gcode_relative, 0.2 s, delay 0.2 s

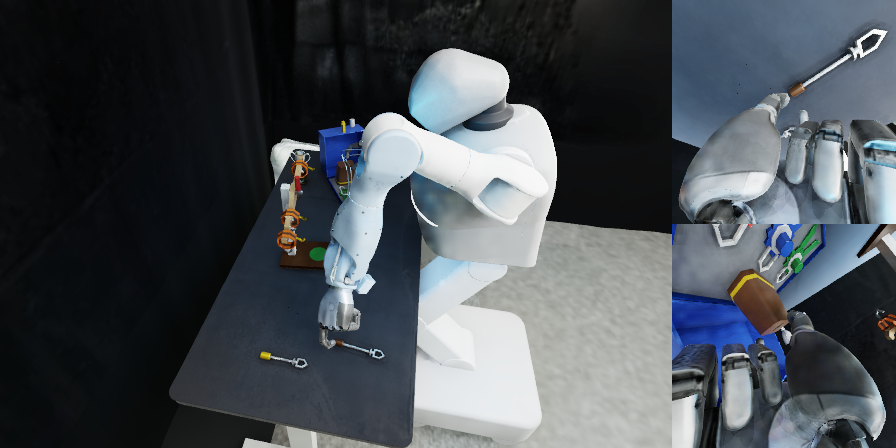R 367 -404 96, 59 25 -77, -39 92 0, 59, tips -61 -58 201, -58 -127 201, -27 -76 98, -7 -80 92, 11 -87 83. L 362 360 52, -19 -2 -98, 9 100 -4, 28, tips -48 78 196, -48 116 197, -22 76 100, -3 78 94, 16 85 83. Camera 309 932 973, 7 -74 -67, -100 -10 0

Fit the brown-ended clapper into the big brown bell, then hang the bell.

T1 G91 G1 X2.5 Y1.5 Z-7.2 A0.0 B0.0 C-0.6 S61.5
T2 G91 G1 X-0.8 Y-0.8 Z-11.6 A1.3 B0.1 C-0.1 S30.4
